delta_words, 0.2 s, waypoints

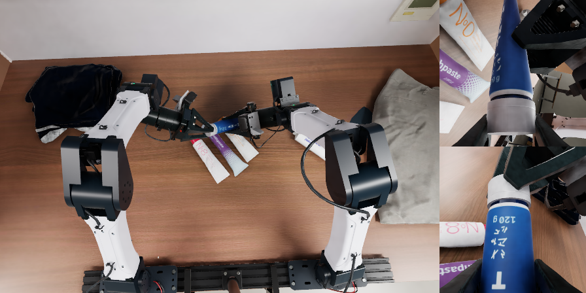R 19 694 339, -96 27 -6, -20 -54 81, 35. L -42 670 308, 89 44 -10, 44 -89 5, 32. Camera 796, -1 93 36, 100 1 0

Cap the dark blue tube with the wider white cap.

R left 3 up 1 near 3 tipnear 1 ccw 1 tipleft 1 close 18 L right 3 down 2 away 4 tipaway 13 cw 7 tipleft 7 close 11
